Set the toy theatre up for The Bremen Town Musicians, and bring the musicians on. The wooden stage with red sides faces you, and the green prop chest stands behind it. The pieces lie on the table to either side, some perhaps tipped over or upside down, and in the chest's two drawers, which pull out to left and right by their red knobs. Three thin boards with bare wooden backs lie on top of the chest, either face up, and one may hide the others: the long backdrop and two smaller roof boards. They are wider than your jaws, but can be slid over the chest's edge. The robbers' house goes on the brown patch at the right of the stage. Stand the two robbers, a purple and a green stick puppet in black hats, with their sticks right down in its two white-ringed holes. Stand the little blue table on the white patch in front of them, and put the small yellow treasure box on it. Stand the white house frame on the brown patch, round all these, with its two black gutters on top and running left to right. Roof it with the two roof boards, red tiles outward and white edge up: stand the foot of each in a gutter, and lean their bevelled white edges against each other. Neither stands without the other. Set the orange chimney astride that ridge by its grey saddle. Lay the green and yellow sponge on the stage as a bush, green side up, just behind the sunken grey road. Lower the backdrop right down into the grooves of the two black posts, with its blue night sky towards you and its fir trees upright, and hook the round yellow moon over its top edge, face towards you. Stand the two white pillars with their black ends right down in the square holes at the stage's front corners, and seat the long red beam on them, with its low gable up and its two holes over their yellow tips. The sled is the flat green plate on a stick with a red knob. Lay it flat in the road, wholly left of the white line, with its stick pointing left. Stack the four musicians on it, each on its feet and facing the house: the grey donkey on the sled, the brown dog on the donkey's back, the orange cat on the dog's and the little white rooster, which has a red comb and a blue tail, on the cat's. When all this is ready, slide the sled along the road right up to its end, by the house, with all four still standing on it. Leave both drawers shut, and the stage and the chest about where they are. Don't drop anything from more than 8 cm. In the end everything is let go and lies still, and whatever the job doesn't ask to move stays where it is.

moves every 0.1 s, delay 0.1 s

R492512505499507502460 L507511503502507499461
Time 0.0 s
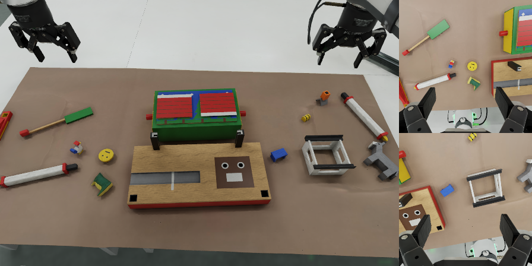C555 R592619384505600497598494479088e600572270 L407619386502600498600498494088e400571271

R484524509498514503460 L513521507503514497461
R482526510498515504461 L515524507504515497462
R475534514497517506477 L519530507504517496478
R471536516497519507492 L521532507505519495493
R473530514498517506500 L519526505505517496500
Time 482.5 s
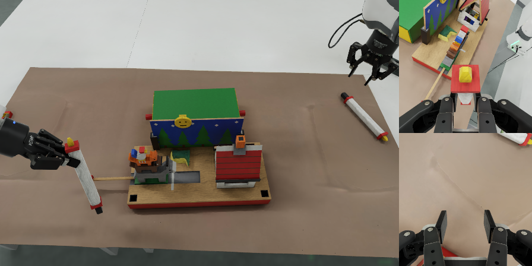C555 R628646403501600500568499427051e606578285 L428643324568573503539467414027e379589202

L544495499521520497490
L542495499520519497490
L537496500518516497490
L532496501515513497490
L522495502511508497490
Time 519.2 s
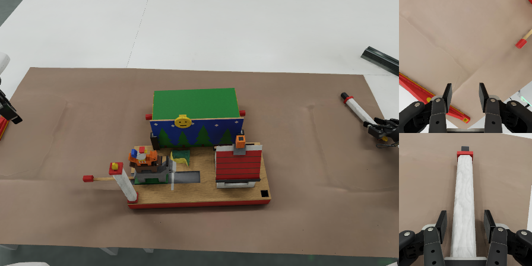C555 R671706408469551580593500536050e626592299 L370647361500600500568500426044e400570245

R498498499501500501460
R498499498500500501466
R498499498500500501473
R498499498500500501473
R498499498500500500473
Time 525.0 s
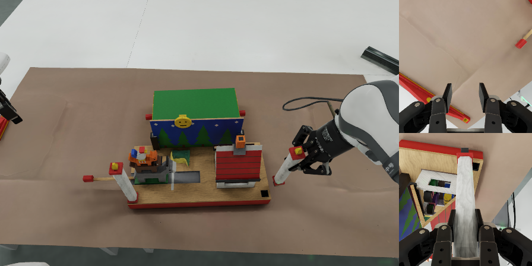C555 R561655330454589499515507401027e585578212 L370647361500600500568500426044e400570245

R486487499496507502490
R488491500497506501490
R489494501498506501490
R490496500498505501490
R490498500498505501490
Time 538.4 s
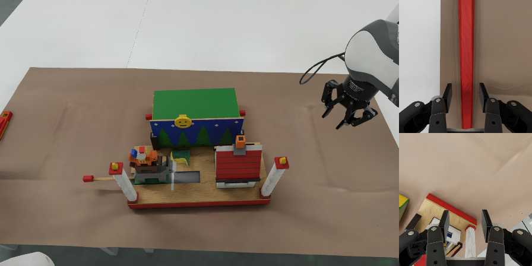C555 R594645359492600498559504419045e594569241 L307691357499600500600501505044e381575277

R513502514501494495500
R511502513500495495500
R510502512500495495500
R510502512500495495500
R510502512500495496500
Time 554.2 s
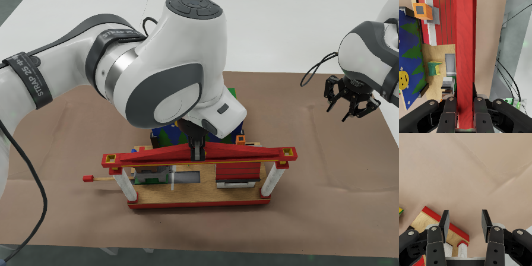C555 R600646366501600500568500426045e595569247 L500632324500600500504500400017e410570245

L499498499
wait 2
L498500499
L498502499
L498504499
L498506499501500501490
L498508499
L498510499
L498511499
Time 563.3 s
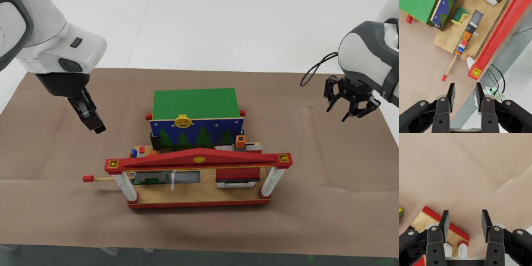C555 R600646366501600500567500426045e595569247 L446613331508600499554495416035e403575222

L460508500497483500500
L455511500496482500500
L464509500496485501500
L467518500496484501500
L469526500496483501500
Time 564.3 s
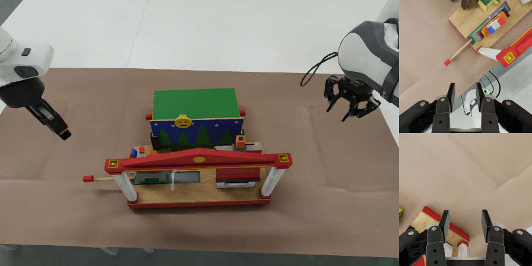C555 R600646366501600500567500426045e595569247 L422625332514599497578487438035e405577218

L481534502499485502500
L481536501499485502500
L481537501499484501500
L479541501499483501500
L483533501499486500500
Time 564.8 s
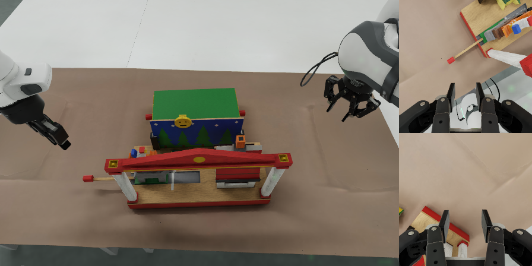C555 R600646366501600500567500426045e595569247 L416639333515599497586485452035e405578216

L483534501498485500500
L483535502498484500500
L481540502498483500500
L484532502498486500500
L484534502498485500500
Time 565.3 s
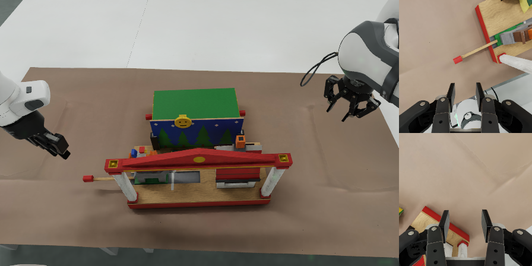C555 R600646366501600500567500426045e595569247 L409653334517599498592483466035e407578216

L483536503498484500500
L481540504498483499500
L484533503497486500500
L483535504497486499500
L483537506496485499500
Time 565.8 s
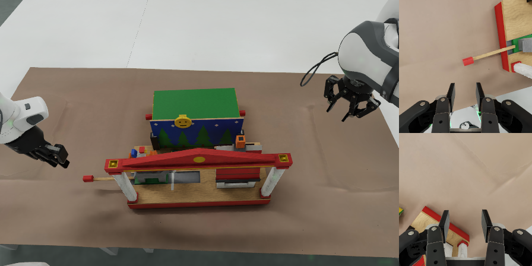C555 R600646366501600500567500426045e595569247 L403666333519598501596482480035e409578217

L481543508496484499500
L484536507496486499500
L487538507495488499500
L490535507495489499500
L492534508496490499500
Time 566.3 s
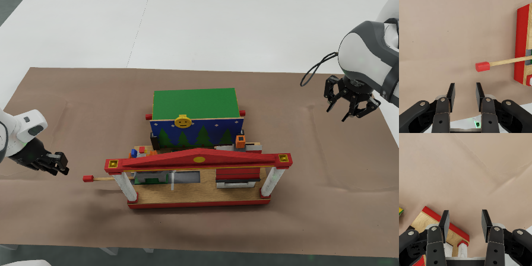C555 R600646366501600500567500426045e595569247 L398679334520598503598480495035e410577221

L493530507496492499500
L497527507496494500500
L499522506496496500500
L501519507496497500500
L503517507497497500500
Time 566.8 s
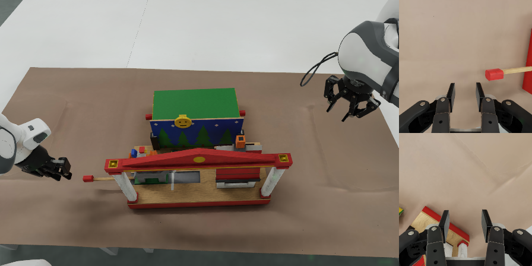C555 R600646366501600500567500426045e595569247 L396688334521598503598479501035e409574226

L504515507497498500500
L505515506497498501500
L506515506497499501500
L506515506497499501500
L506512506497499500500
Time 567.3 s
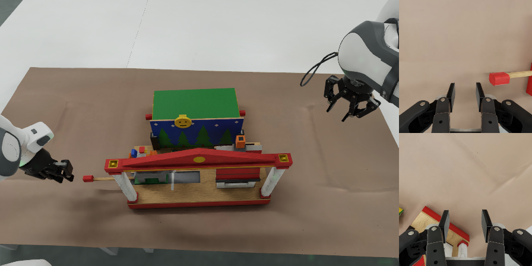C555 R600646366501600500567500426045e595569247 L396692334521598503598479503035e408573229

L506509507
L506506507
L505505507
L505505507
L505505507
L505504507
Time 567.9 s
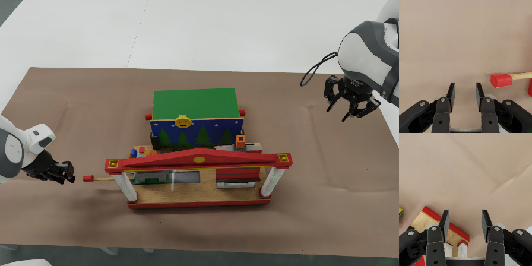C555 R600646366501600500567500426045e595569247 L397694334521598503598479503035e408573230

L504502507
L503500506
L501499504
hold
hold
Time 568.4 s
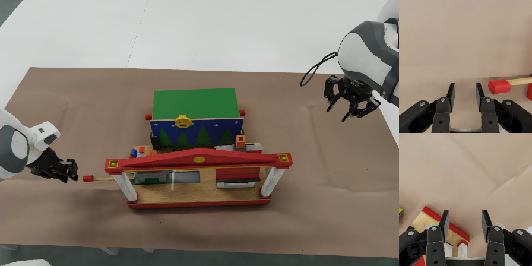C555 R600646366501600500567500426045e595569247 L398695336521598501598479504035e407572234

L499499497
L499499497
L499499497
L499499497
L499499497
L499499497
L499499497
L505499498500500501466
L511499498500500501466
L517499498500500501468
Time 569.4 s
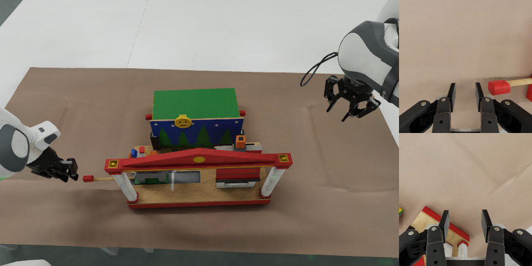C555 R600646366501600500567500426045e595569247 L398695337521598501598479505025e407572235

L521498499501501501483
L521498499
L518498500
L515498500
L514499500
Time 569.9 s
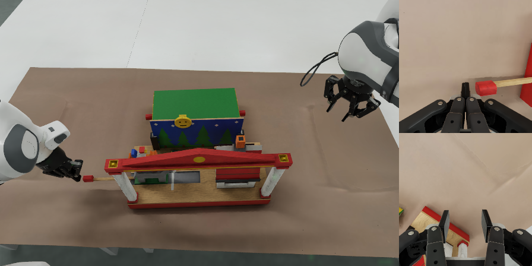C555 R600646366501600500567500426045e595569247 L404695337520598500598480504001e407572234

L516499500
L518499500
L521499500
L522499500
L523499501
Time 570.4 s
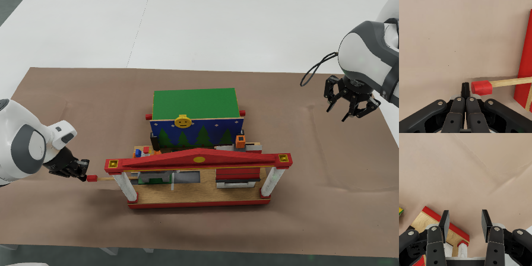C555 R600646366501600500567500426045e595569247 L409695337520598500598480504001e407572234

L523499501
L523499501
L522499501
L522499501
L522499502
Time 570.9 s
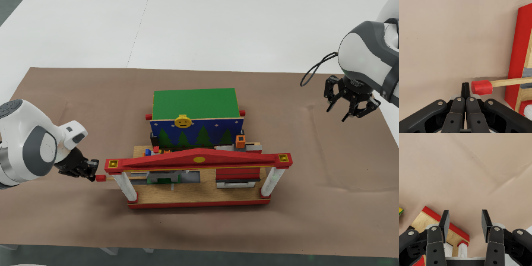C555 R600646366501600500567500426045e595569247 L416695337520598500598480504001e407572233

L523499502
L524499502
L524498503
L524498503
L524498504
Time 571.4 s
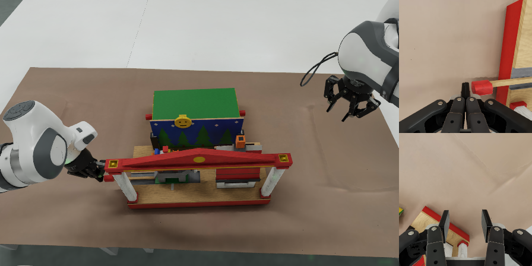C555 R600646366501600500567500426045e595569247 L423695336519598500598481504001e408572233

L522498505
L520498505
L518499505
L517499505
L515499505e505499505
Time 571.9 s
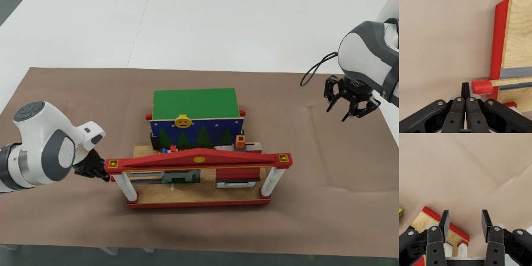C555 R600646366501600500567500426045e595569247 L428695336519598501598481504001e408572232

L516500505e506499506
L516500505
L512500506
L508500506
L505500506
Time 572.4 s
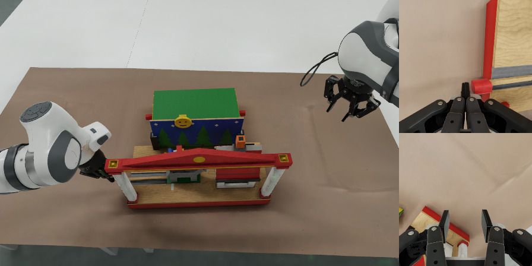C555 R600646366501600500567500426045e595569247 L432695336519598501598481503001e409572232

L505500506
L505500506
L505500506
L505500505
L505500505
L505501503
L505501502
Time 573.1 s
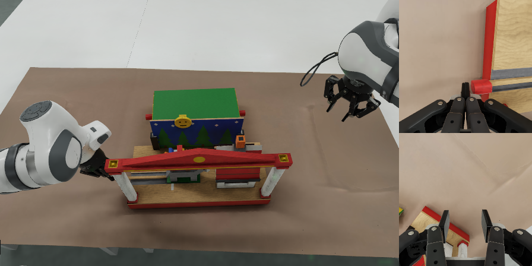C555 R600646366501600500567500426045e595569247 L432694337519598502598481504001e409573232

L505501501
L505500502
L505500501
L505500501
L505499501
L505499501
L505499501
L505499501
L494499500
L485499500
L483499499
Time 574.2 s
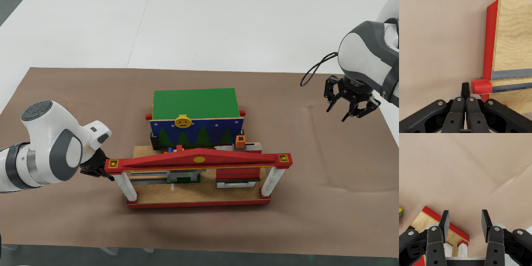C555 R600646366501600500567500426045e595569247 L432695337519598501598480504001e410572233

L470490498
L458481495
L461482494
L468485492
L477490489
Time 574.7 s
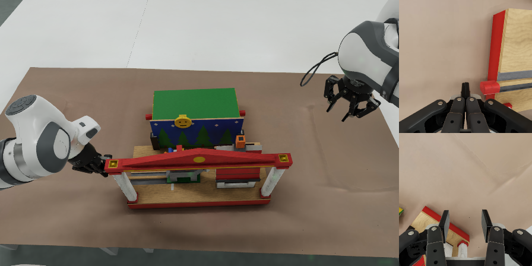C555 R600646366501600500567500426045e595569247 L426692340523597501597477505001e409572233

L483493487500502503500
L484495487500502504500
L485495489501501503500
L488496492
L492497494
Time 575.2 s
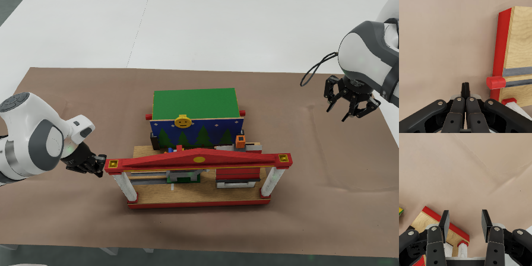C555 R600646366501600500567500426045e595569247 L422690338522598500598478504001e409573231

L496498497
hold
hold
L501501502
L501501502
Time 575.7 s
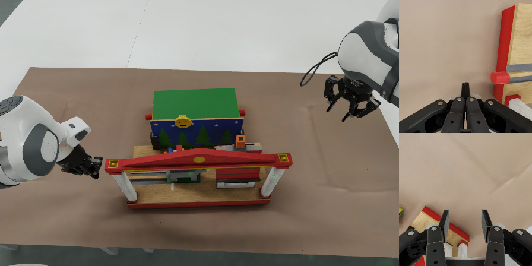C555 R600646366501600500567500426045e595569247 L420689336520598502598480504001e410574227

L501501502
L501501502
L501501502
L501501502
L501501502
L501501502
L491488502499500500540
L480475501499500500540
L470462500499500500540
L465453499500500499540
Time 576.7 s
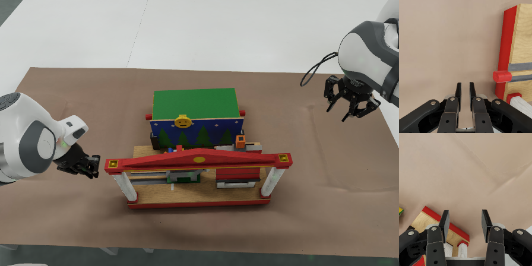C555 R600646366501600500567500426045e595569247 L418687337520598500598480504021e410574227

L464448497502500500533
L465447495502500500521
L477461495502499501509
L488476495
L497489496
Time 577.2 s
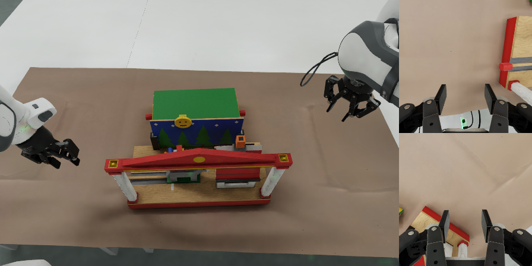C555 R600646366501600500567500426045e595569247 L405671337521598500598479504060e411576223

L501496496
L501497496
L501497497
L501497497
L501497497
L501498498
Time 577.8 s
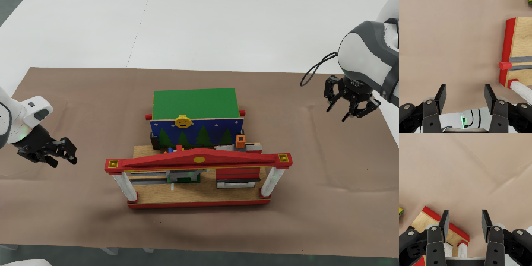C555 R600646366501600500567500426045e595569247 L404670337521598500598479504060e411576222

L501500498
L501501498
L501503499
L500503499
hold
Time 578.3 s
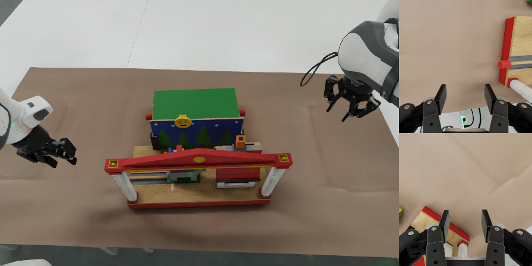C555 R600646366501600500567500426045e595569247 L405669336520598501598480504060e412577220

hold
hold
L500500502
L500500502
L500500502
L500500502
L500500502
L500500502
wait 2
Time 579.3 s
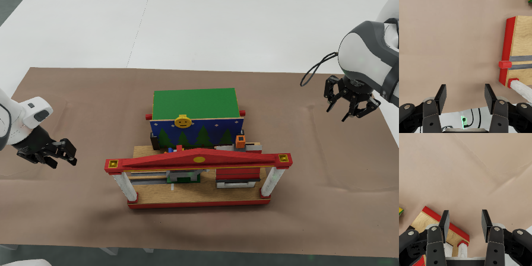C555 R600646366501600500567500426045e595569247 L404670336520598501598480505060e412577220

hold
hold
hold
hold
hold
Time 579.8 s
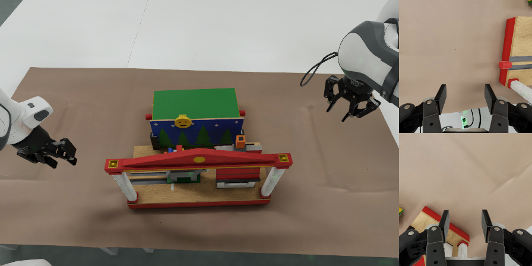C555 R600646366501600500567500426045e595569247 L404670336520598501598480505060e412577220

done
